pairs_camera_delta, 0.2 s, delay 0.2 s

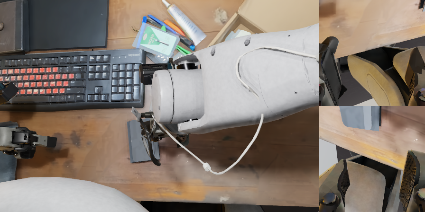R 9 61 748, -14 30 94, 98 -7 17, 50. L -259 84 804, 62 18 76, 78 -21 -59, 59. Camera 854, -23 -18 -96

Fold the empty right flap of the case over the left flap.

done
